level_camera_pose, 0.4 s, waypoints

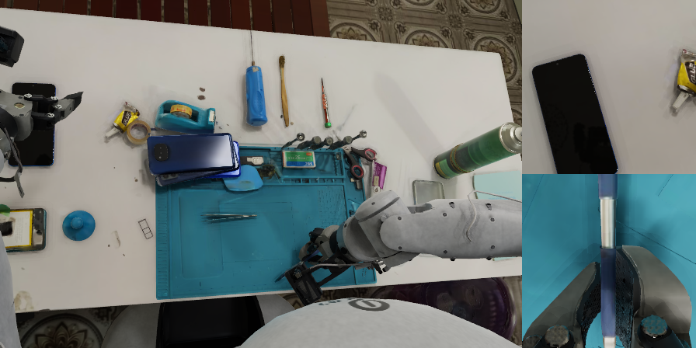R 331 841 75, -18 98 -12, -57 0 82, 7. L -168 643 296, 17 57 80, 98 -2 -19, 120. Camera 852, 25 93 27, 97 -26 0
R583710269482598488443500582007 L458661324517557580598498481120

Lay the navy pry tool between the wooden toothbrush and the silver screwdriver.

R583709269482598489444499583000
